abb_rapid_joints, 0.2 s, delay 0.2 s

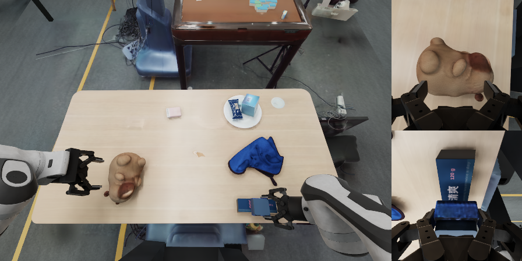R joints 0 7 -22 -152 46 130 -20, 346 -288 80, -4 57 -82, -100 -7 0, 59. L joints 27 -8 -4 -147 -32 130 78, 408 346 186, 8 -39 -92, -98 -21 0, 85. Camera 349 -18 794, 39 4 -92, 8 -100 -1
T_ROB_R: MoveAbsJ [0.3,6.9,-21.7,-151.6,46.3,130.1,-19.8], vmax, fine, tool0;
T_ROB_R: g_MoveTo 59.3;
T_ROB_L: MoveAbsJ [26.5,-7.5,-4.0,-147.1,-31.7,130.3,78.3], vmax, fine, tool0;
T_ROB_L: g_MoveTo 85.0;

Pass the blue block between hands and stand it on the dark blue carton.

T_ROB_R: MoveAbsJ [-0.3,11.7,-21.2,-149.9,50.0,131.0,-24.0], vmax, fine, tool0;
T_ROB_R: g_MoveTo 19.2;
T_ROB_L: MoveAbsJ [28.2,-0.1,-1.8,-144.7,-31.6,134.0,83.4], vmax, fine, tool0;
T_ROB_L: g_MoveTo 84.9;
